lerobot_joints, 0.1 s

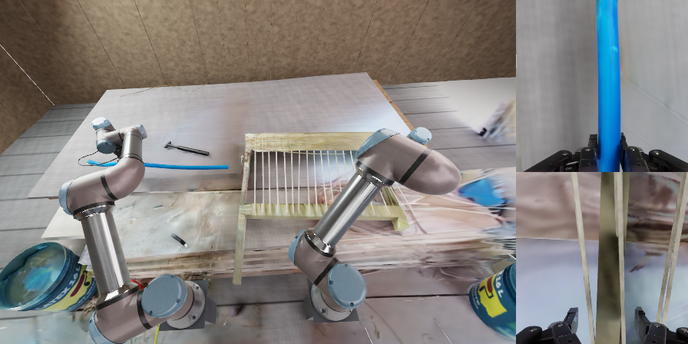R joints 40 -49 85 -135 -79 -46, 613 -734 124, 25 -1 -97, 6 100 0, 65. L joints 113 -25 38 -103 -89 117, 747 741 103, 0 1 -100, 100 -6 0, 26. Camera -126 -23 1049, 63 0 -78, -4 -100 -3
{"right_j1.pos": 39.6, "right_j2.pos": -48.8, "right_j3.pos": 84.7, "right_j4.pos": -135.5, "right_j5.pos": -79.3, "right_j6.pos": -45.6, "right_grip.pos": 74, "left_j1.pos": 112.6, "left_j2.pos": -24.9, "left_j3.pos": 38.0, "left_j4.pos": -103.4, "left_j5.pos": -89.2, "left_j6.pos": 116.9, "left_grip.pos": 29}

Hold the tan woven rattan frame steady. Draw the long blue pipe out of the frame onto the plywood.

{"right_j1.pos": 39.6, "right_j2.pos": -54.0, "right_j3.pos": 81.8, "right_j4.pos": -127.6, "right_j5.pos": -79.3, "right_j6.pos": -45.6, "right_grip.pos": 75, "left_j1.pos": 113.1, "left_j2.pos": -21.6, "left_j3.pos": 37.6, "left_j4.pos": -106.5, "left_j5.pos": -88.9, "left_j6.pos": 117.7, "left_grip.pos": 0}
